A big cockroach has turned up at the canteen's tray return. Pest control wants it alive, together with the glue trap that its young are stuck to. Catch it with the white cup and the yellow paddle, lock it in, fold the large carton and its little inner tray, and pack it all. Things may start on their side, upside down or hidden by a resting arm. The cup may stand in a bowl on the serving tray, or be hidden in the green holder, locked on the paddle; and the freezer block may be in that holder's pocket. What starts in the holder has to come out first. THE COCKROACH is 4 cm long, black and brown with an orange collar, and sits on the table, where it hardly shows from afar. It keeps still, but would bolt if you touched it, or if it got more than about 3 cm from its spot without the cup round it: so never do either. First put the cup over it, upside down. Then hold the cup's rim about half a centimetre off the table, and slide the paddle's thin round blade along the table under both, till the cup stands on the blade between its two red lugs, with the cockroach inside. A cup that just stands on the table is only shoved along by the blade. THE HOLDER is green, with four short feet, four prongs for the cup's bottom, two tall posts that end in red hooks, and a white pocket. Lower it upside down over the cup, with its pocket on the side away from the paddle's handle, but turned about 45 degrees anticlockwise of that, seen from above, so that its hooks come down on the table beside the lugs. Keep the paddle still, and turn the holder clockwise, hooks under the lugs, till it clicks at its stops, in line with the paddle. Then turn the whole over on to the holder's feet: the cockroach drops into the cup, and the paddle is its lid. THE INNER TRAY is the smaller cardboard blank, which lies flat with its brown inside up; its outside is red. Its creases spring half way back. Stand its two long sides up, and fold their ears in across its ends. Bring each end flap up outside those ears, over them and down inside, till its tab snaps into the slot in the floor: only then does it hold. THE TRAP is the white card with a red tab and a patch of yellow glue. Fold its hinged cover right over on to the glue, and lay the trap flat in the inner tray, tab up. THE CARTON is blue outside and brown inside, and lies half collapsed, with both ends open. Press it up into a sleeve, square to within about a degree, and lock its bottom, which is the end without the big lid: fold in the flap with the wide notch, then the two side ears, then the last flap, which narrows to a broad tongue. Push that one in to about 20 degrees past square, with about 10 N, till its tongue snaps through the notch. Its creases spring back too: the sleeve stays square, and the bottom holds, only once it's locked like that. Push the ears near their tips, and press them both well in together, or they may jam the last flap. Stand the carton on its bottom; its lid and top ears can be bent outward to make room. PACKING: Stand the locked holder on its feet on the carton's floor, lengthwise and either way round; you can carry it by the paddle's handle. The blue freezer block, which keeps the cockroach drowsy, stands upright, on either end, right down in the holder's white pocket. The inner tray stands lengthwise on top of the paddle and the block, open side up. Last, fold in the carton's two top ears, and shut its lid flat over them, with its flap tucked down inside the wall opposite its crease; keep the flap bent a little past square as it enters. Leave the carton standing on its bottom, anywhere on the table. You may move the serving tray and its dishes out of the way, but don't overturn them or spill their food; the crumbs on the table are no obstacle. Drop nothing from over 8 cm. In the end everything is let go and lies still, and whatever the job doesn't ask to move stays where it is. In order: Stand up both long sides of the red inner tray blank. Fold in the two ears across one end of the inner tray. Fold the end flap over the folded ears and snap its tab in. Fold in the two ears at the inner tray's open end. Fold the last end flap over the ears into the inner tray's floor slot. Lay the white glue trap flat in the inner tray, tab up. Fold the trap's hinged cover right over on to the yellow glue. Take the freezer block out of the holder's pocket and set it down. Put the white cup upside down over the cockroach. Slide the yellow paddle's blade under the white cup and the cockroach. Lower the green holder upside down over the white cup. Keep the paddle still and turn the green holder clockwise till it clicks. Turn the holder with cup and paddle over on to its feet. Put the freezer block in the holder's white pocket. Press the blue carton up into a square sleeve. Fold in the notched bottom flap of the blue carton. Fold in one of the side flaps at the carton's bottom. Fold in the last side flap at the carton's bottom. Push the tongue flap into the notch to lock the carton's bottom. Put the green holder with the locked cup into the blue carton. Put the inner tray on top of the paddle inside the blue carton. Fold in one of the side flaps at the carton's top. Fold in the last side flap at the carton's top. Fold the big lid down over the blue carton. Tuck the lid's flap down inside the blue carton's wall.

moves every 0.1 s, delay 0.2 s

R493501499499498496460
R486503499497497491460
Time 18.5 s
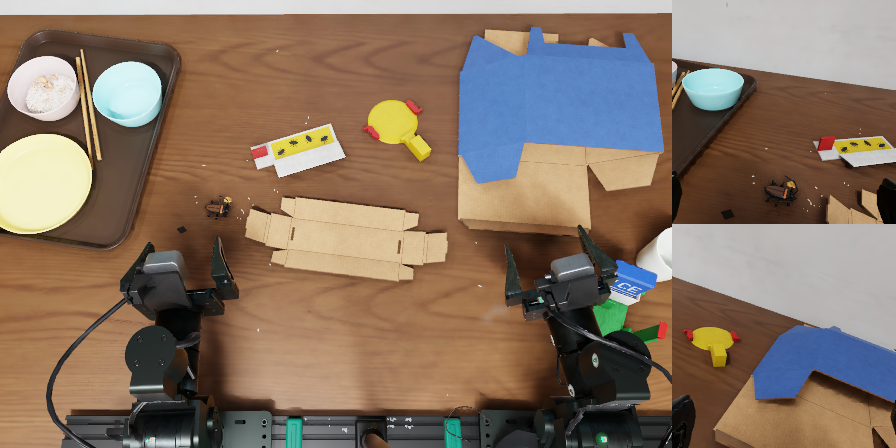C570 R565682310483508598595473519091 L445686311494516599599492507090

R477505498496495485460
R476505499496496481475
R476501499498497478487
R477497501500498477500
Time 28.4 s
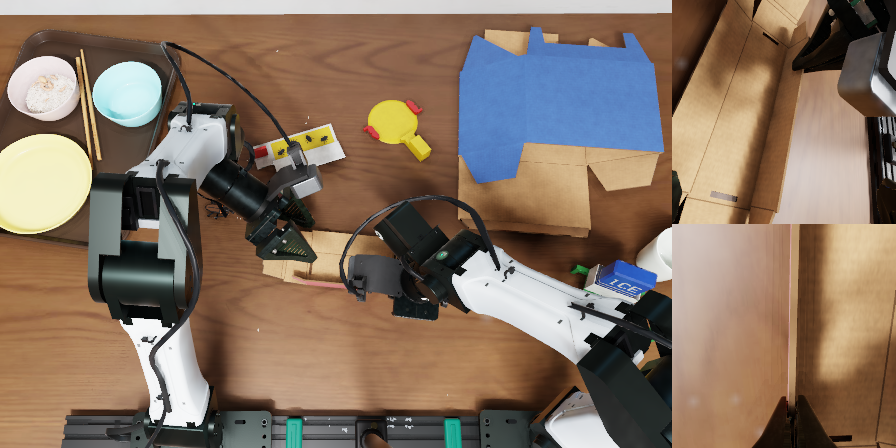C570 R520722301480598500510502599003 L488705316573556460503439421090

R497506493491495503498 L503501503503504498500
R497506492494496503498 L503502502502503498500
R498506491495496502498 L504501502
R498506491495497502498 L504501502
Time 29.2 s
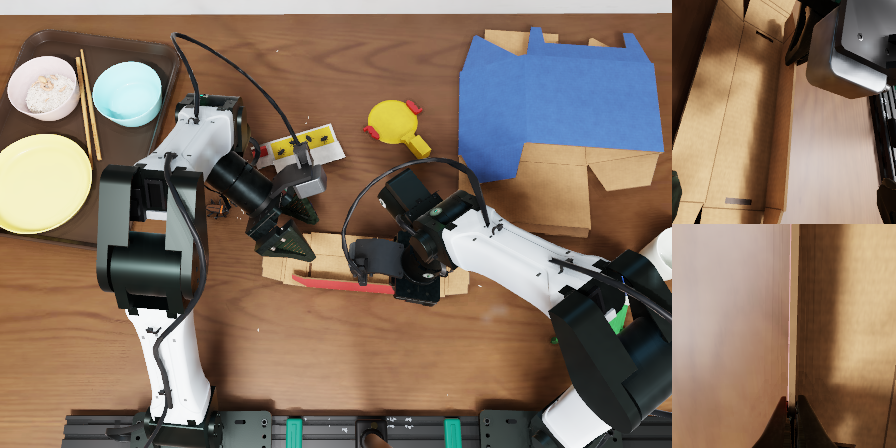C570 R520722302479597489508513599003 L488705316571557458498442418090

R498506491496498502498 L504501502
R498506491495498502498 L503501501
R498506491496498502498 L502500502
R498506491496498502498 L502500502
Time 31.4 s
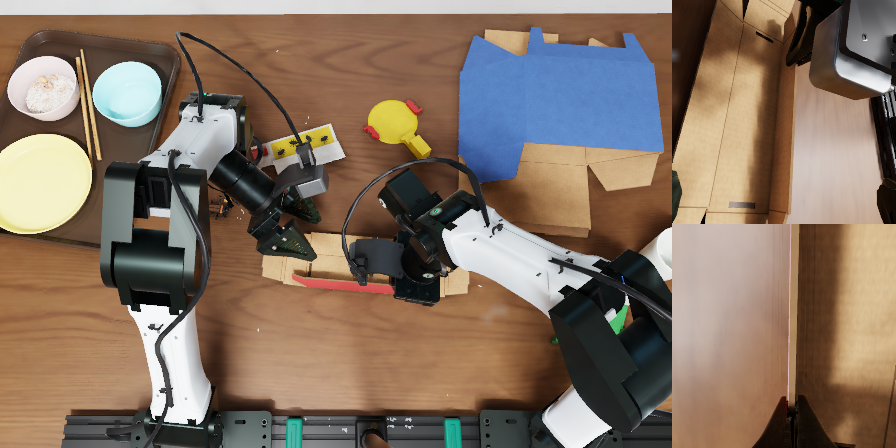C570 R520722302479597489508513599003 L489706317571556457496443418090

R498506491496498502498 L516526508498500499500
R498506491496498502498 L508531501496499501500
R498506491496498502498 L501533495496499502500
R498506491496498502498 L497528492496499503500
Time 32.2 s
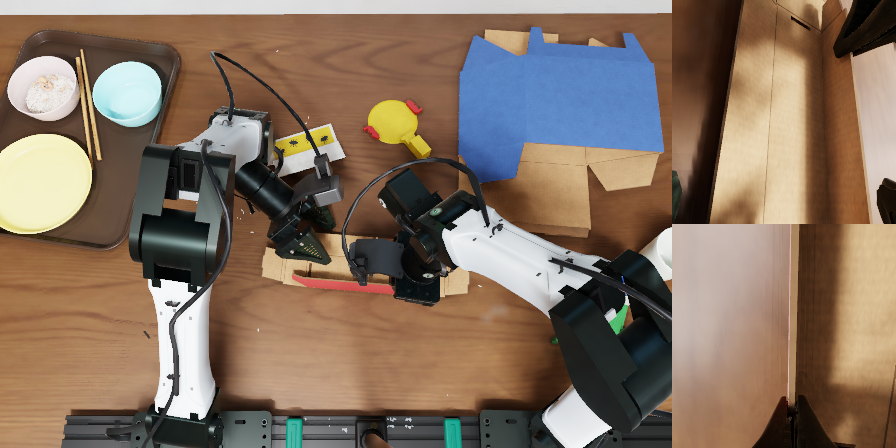C570 R520722302479597489508513599003 L494720319571555456493443418090

R498506491496498502498 L495499477497500504500
R498506491496498502498 L495496478498500504500
R498506491496498502498 L495493479500500504500
R499506492496498501498 L495493477500501504500
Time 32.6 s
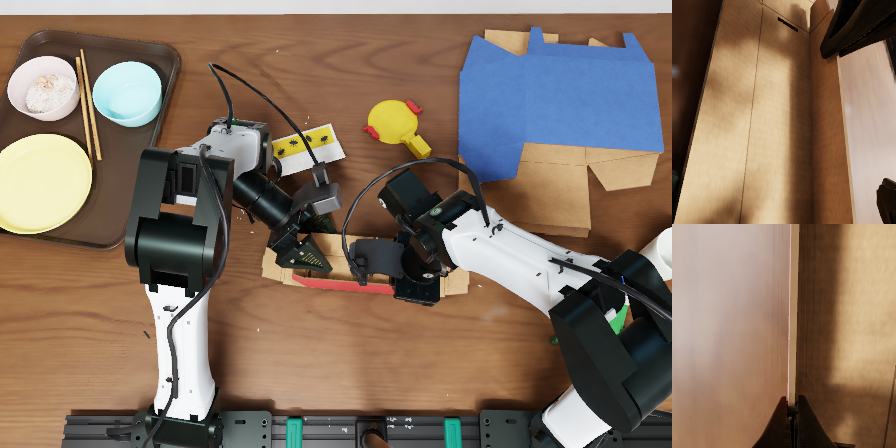C570 R520722302479597489508513599003 L495720315573553456493443418090

R500506493496499501498 L496494477502501503500
R500506494496500500498 L496500478510501503500
R500506494497501500498 L495504479516501503500
R500506494497501500498 L496505482522500502500
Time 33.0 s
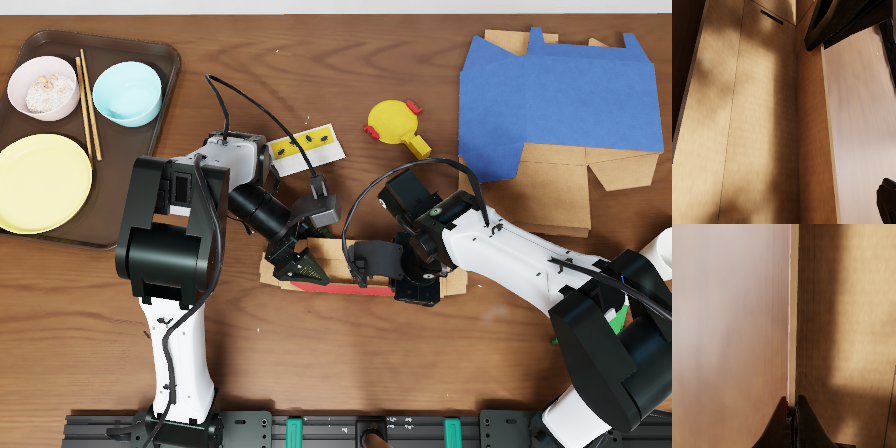C570 R520721301478597487505514599003 L494720310572555458493446416090

R501506494497501500498 L496506484524500501500
R501506494497501500498 L497508483525499500500
R501506494497501500498 L497510483525499500500
R501506494497501500498 L497507485517499501500
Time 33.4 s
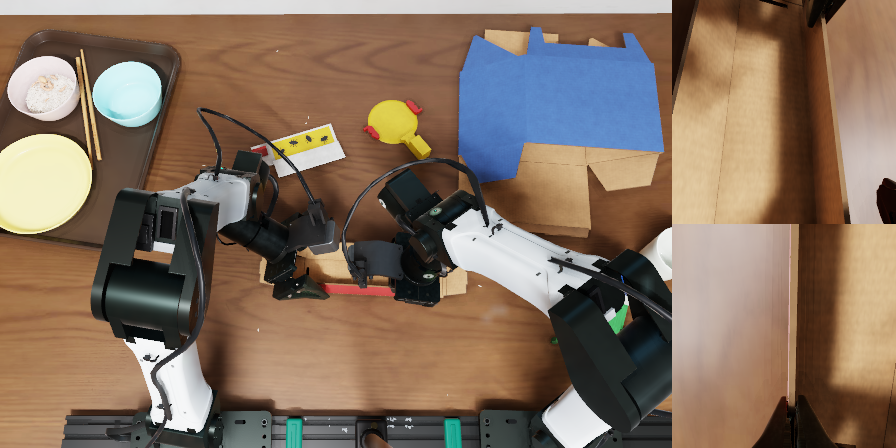C570 R520721301478597487505514599003 L494723308573564477491475404090

R501506494497501500498 L498505488509499501500
R501506494497501500498 L498504490502498502500
R501506494497501500498 L498503490
R501506494497501500498 L497501491
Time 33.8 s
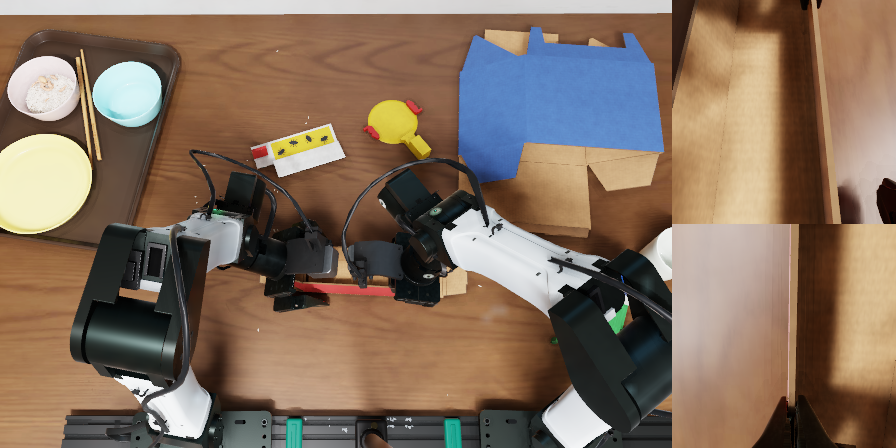C570 R520721301478597487505514599003 L494726307574566492491498400090

R501506494497501500498 L497501492
R501506494497501500498 L497501492
R501506494497501500498 L497501492
R501506494497501500498 L497501492
R501506494497501500498 L497501492
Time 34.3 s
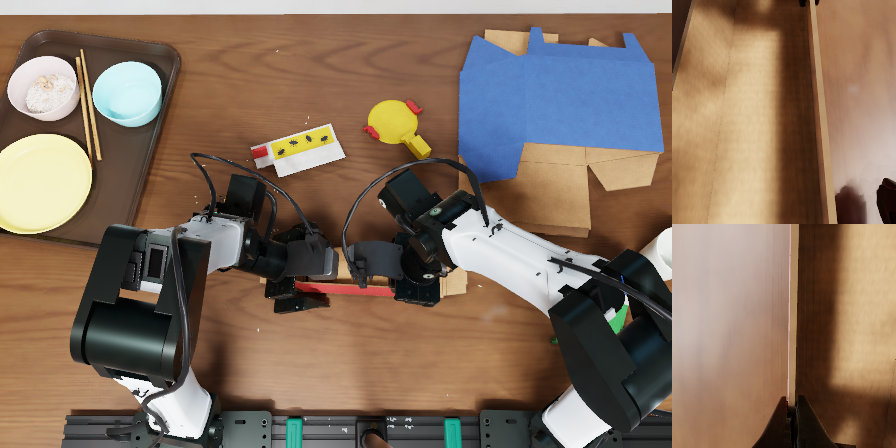C570 R520721301478597487505514599003 L494726307574567492491498400090

R501506494497501500498 L498501494
R501506494497501500498 L499501496
R501506494497501500498 L499500498
R501506494497502500498
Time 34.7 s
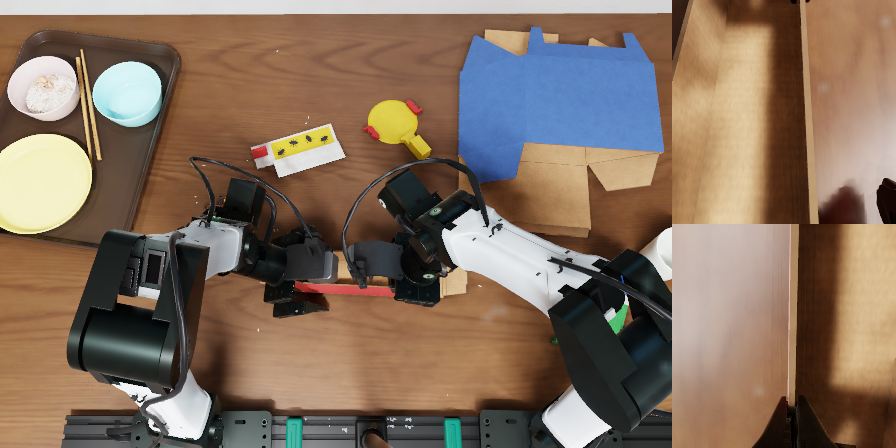C570 R520721301478597487504514599003 L493726305574567492492497400090

R501506494497502500498
R501506494497502500498
R501506494497502500540 L500501507501500500470
R501506494497502499540 L500502516502500500471
R501494496498501500540 L501502518502500500486
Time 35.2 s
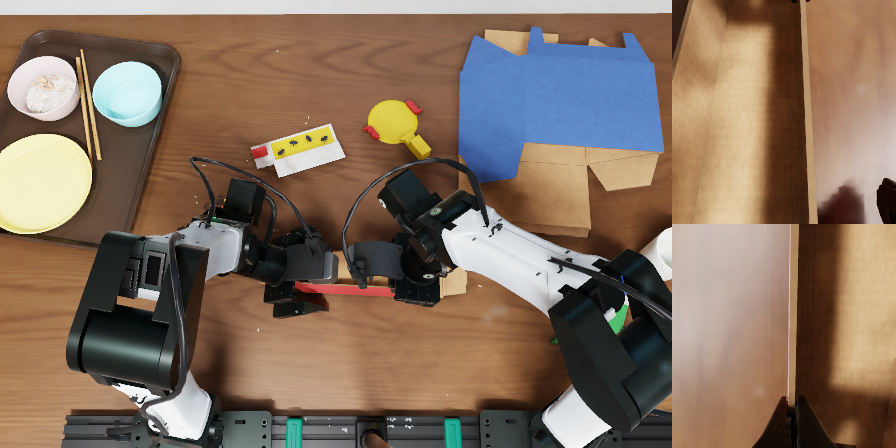C570 R520722301478597486504515599010 L493726305573568492493497400082

R499479499501500501536 L501501520
R508470501504501505526 L500502515
R514461508508501510509 L500502513503500499500
R531466517514502519500 L500502510
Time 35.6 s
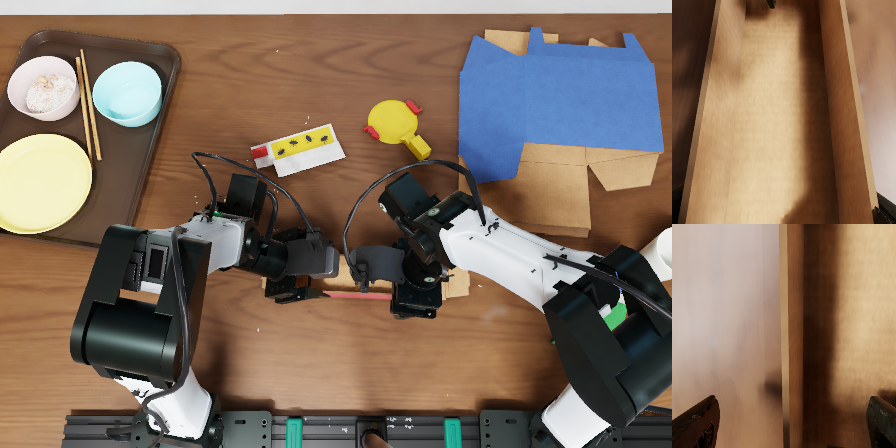C570 R521722298480596482506519598071 L493726308573568493493497400062

R545481519517501524500 L499502509
R539490515515499520500 L499502509
R522490511512495516500 L500502509
R505489506509492511500 L500502508
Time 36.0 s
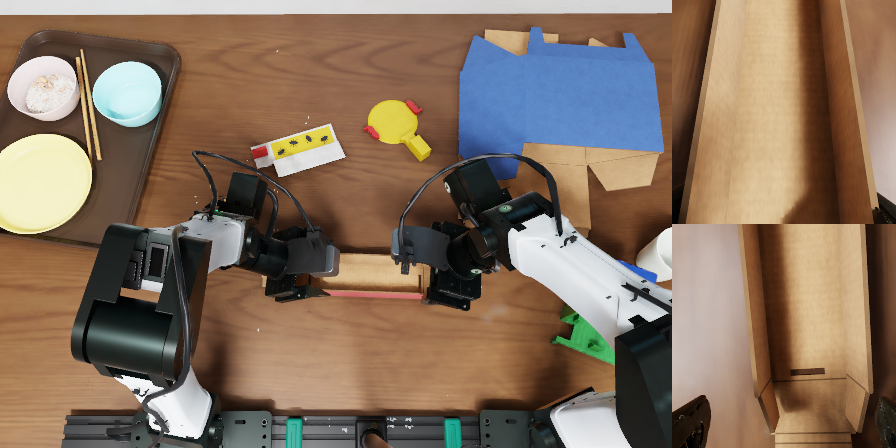C570 R533715304462593497514509599076 L494726308573568493493498400062

R499490502507494507500 L500502508
R497492500505495504500 L500502509
R498493500505497503500 L499502509
R499493501504498502500 L499503509
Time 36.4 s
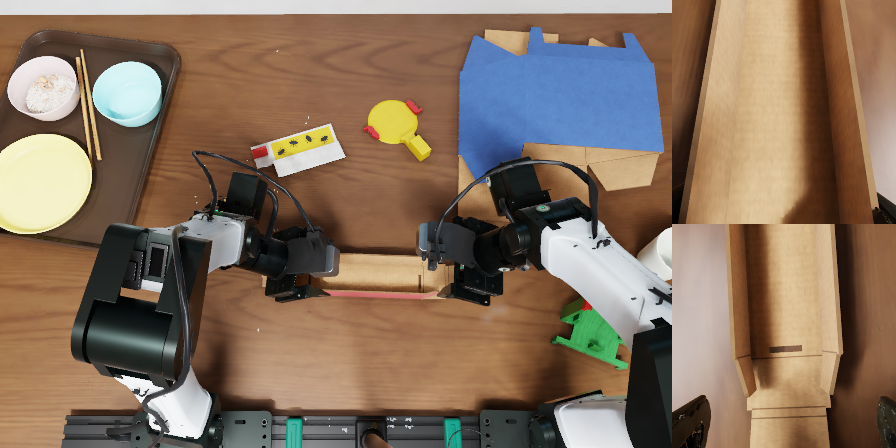C570 R537714306453588500510506599076 L494726308573568493493498400062

R500493500504498501500 L500502509
R500493500504498501500 L500502508
R500493501504498501500 L500502508
R500493501504498501500 L500502509
R500493501504499501500 L499502509
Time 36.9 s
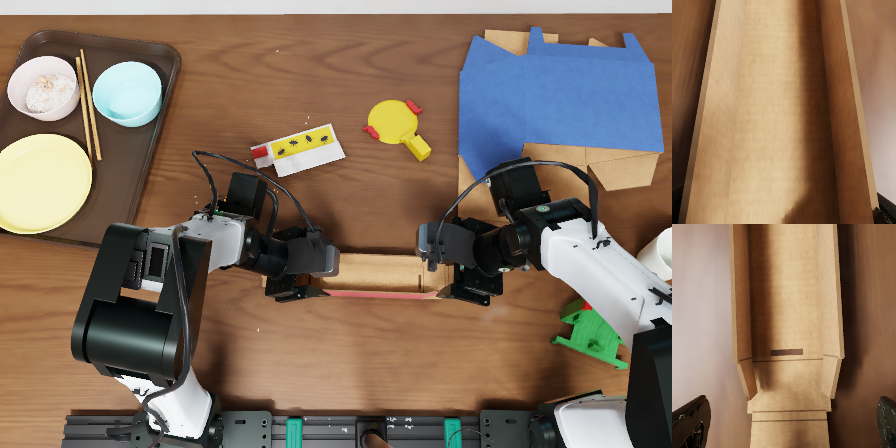C570 R536714306453588500509505599076 L494726308573568493493498400062

R500493501504499501500 L499502509
R500493501504499501500 L500502508
R500493501504499501500 L500502508
R500493501504499501500 L500502509
R500494500504499501500 L499502509
R500493501504499501500 L499502509
R500493500504499501500 L500502509
R500493501504499501500 L500502508
R500493501504499501500 L500502508
R500493501504499501500 L500502509
R500494501504499501500 L500502509
R500493501504499501500 L499502509
R500495500503499501500 L499502509
R500496500 L500502509
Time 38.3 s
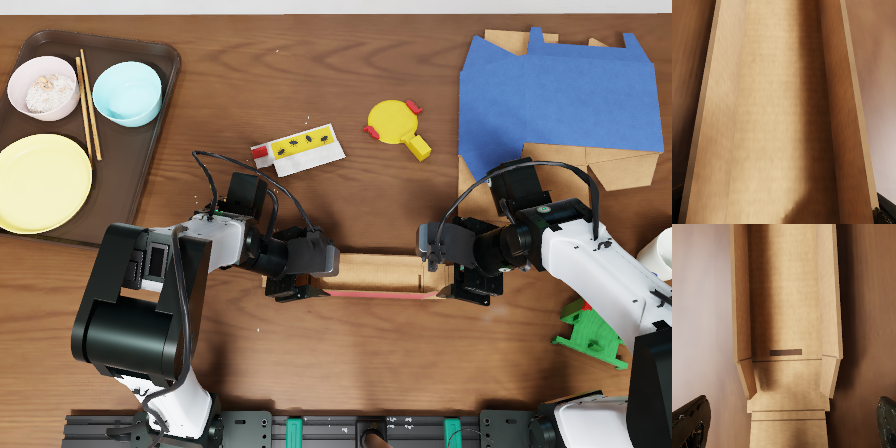C570 R536713306452588501509504600076 L494726308573568493493498400062

R500497500 L500502508
R499504497501497501500 L500502508
R497511495500496501500 L500502509
R497517494500496500500 L499502509
R498521494499496500500 L499502509
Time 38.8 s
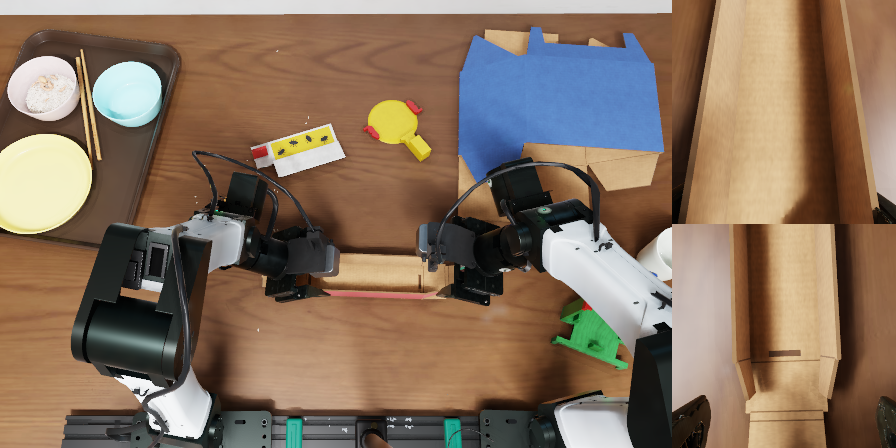C570 R536714307452588502508503600076 L494726308573568493493498400062

R499520495499497500500 L500502509
R498518496500498500500 L500502508
R498513497 L500502508
R498509496500498500500 L499502509
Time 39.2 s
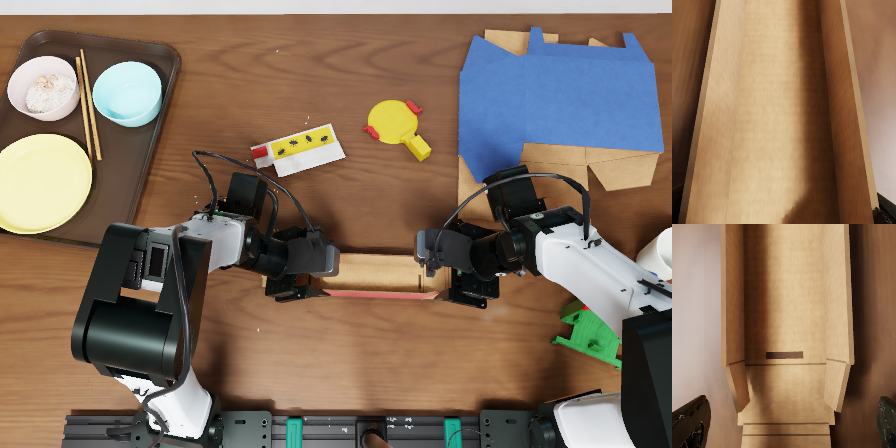C570 R536719307452588501507502600076 L494726308573568493493498400062

R498506496 L499502509
R498504496 L500502509
R498504496 L500502508
R498503496 L500502508
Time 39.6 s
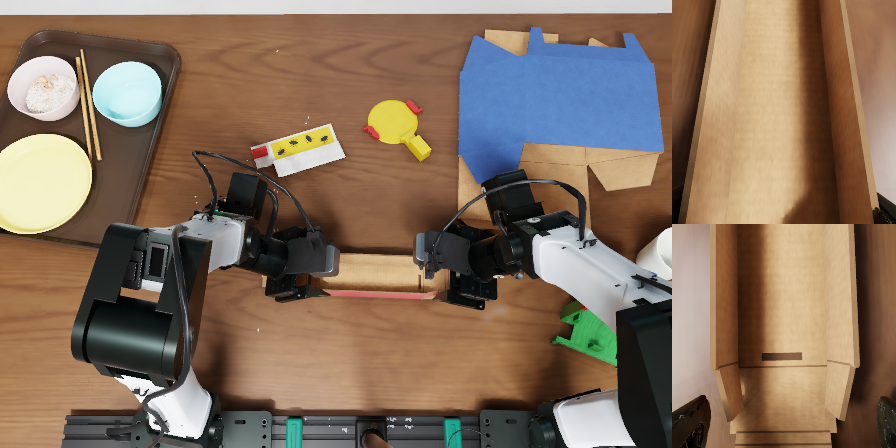C570 R536721307452587502507502600076 L494726308573568493493498400062

R498503496 L500502509
R498503496 L499502509
R498503496 L499502509
R498503496 L500502509
R498503497 L500502508
R499502498 L500502508
L500502509
L499502509
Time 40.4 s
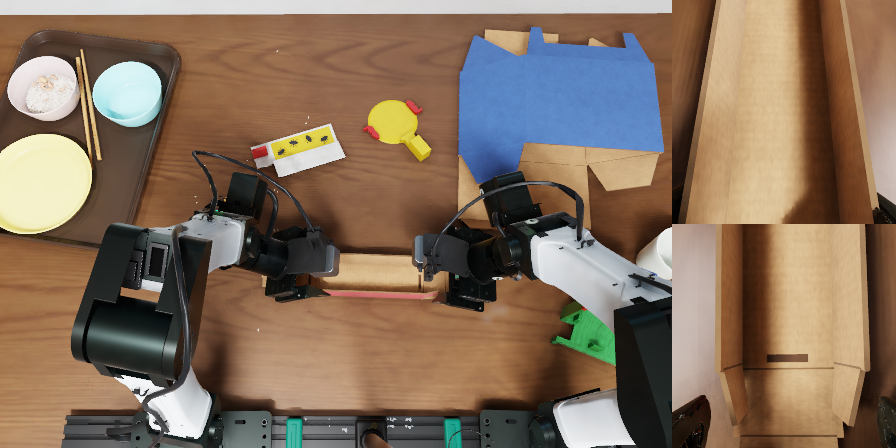C570 R536722306452588501506502600076 L494726308573568493493498400062

L499502509
L500502508
L500502508
L500502508
L500502509
L499502509
L499502509
L500502509
L500502508
L500502509
L499502508
L499502509
L500502509
R500500500500500500460 L500502508
R500500500500500500460 L500502508
R500500500500500500474 L500502509
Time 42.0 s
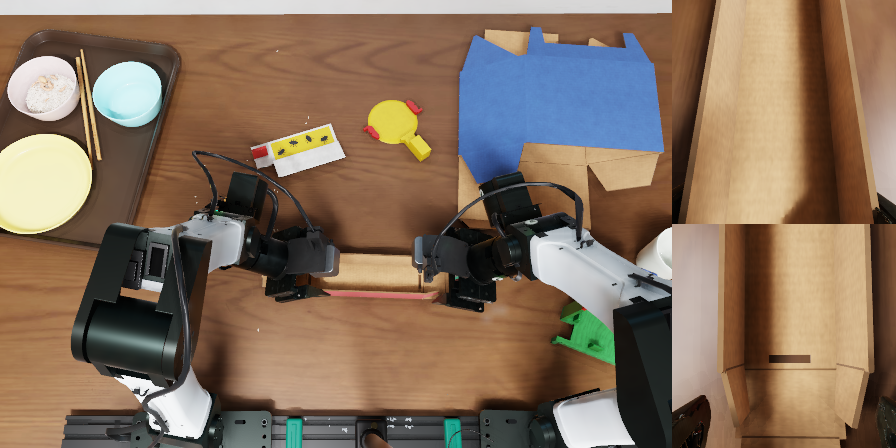C570 R536722306452587501505502600066 L494726308573568493493498400061

R500500500500500500492 L499502509
L499502509
L500502509
L500502508
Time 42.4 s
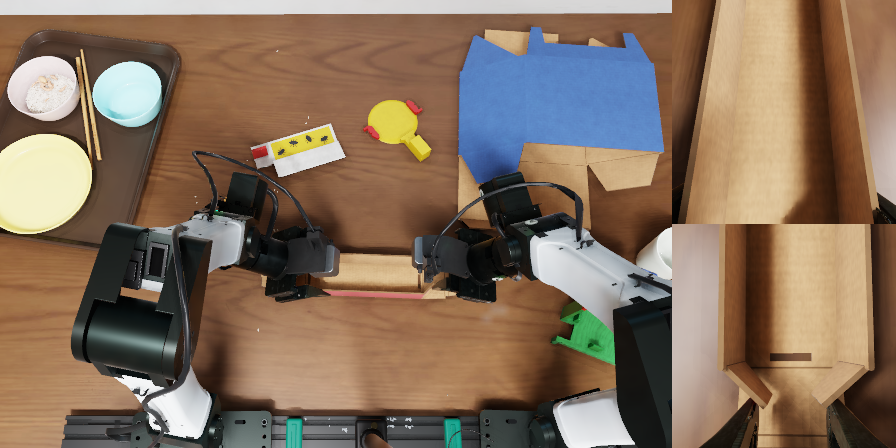C570 R536722306452587501505502600030 L494726308573568493493498400061

L500502508
L500502509
L499502509
R497498505502500500500 L499502509
R493496509503500499500 L500502508
R488496509 L500502508
R484496509 L500502508
R500483510503503500500 L500502509
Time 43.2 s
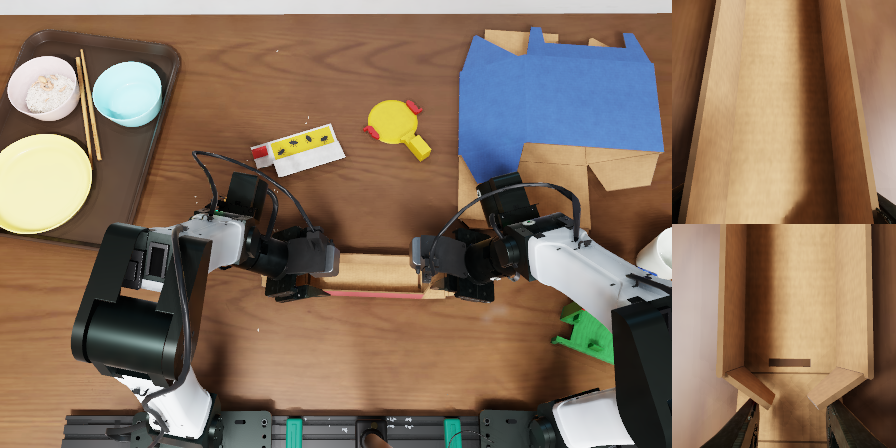C570 R535722306452588501504501600030 L494726308573568493493498400061

R517469511503504501500 L500502508
R524459512501512502500 L500501508
R524453517500519502500 L500501509
R520468513493529501500 L500502508
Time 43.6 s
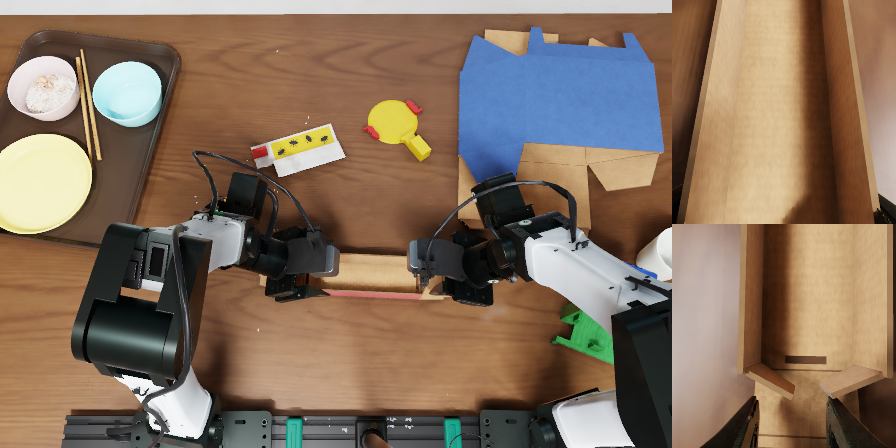C570 R536720304453588498505505600030 L493726308573568493493498400061

R519484508486537499500 L500501508
R519493505481543499500 L500501508
R520494505480547498500 L500501508
R521494506479549498500 L500501508
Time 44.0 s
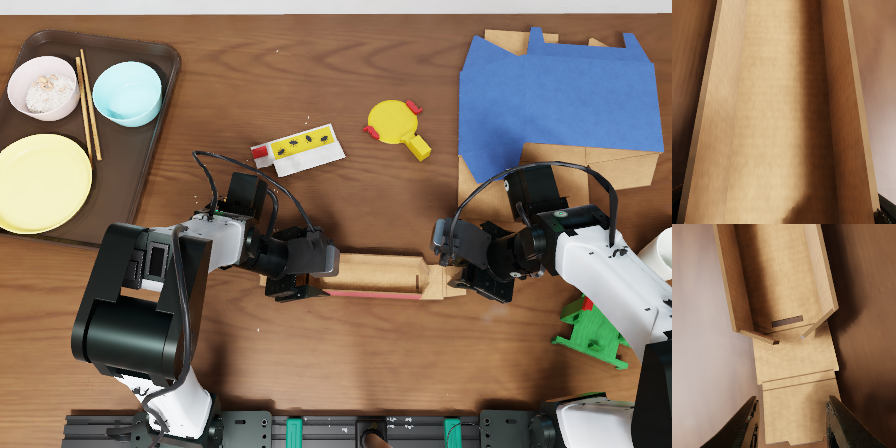C570 R541713305453588501530515594030 L493726308573568493493498400061

R521494505479550497500 L500501508
R522494507479550497500 L500501508
R522494510479550497500 L500500507
R523494511479550496500 L499500505
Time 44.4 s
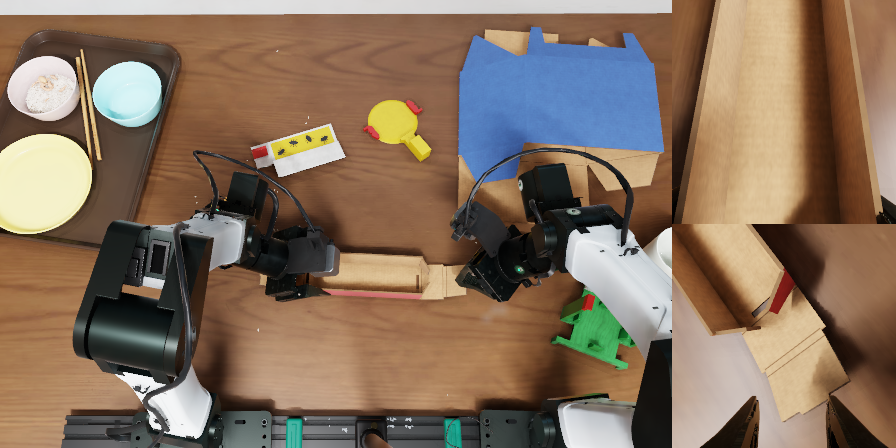C570 R546714305454589501567533566030 L494727308573568493492498400061

R523493511479550496500 L499500504
R528507507482542496500 L499500504
R533521503485535496500 L499500504
R526532500489523496500 L499500504
